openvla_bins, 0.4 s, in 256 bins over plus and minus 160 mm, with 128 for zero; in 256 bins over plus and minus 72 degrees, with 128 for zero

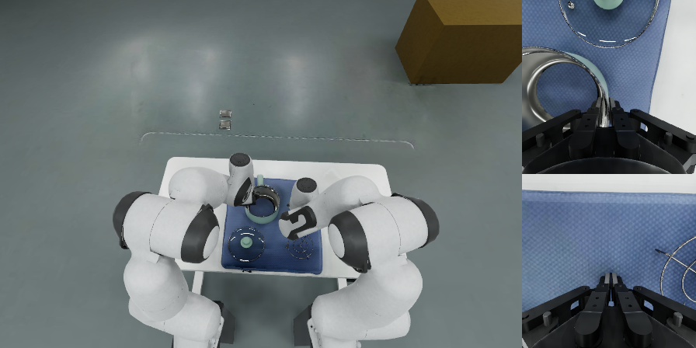R 154 211 1203, 0 53 85, -3 85 -53, 1. L -68 127 1200, 1 54 84, -100 6 -3, 9. Camera 1181, 0 -54 -84

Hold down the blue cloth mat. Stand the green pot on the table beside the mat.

128 129 130 128 128 128 0 128 120 116 128 128 127 0
